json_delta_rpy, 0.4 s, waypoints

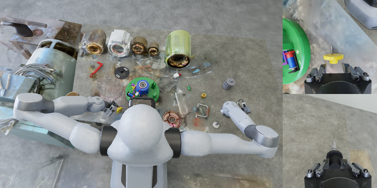R 216 -780 67, -21 -70 -68, -97 4 25, 30. L 341 193 62, 29 -29 -91, -65 64 -41, 41. Camera -170 2 1291, 46 0 -89, 2 -100 1

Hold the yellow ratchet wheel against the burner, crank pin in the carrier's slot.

{"right": {"position": {"x": -0.1, "y": 0.1, "z": 0.0}, "grip": 0.00}, "left": {"position": {"x": 9.5, "y": -8.4, "z": -25.3}, "rotation": {"roll": 0.0, "pitch": 0.0, "yaw": -0.2}}}
